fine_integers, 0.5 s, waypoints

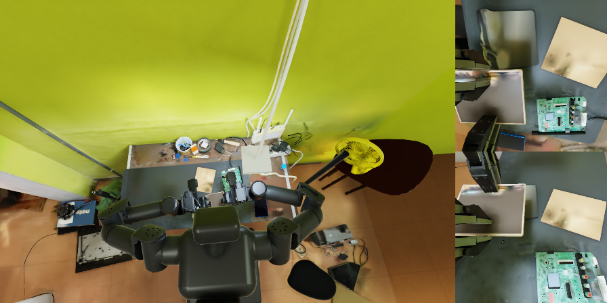R 231 -35 133, -5 36 -93, 14 -92 -36, 19. L 215 65 130, 4 -36 -93, 14 -92 36, 19. Camera 13 -34 1352, 40 -2 -92, -5 -100 1
23060,-3497,13280,-27620,-2006,284,1939,21493,6487,12978,27665,2013,267,1920

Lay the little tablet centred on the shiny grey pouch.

23802,4588,12313,-27085,-5372,1017,1682,20197,13340,12307,27147,5284,920,1723
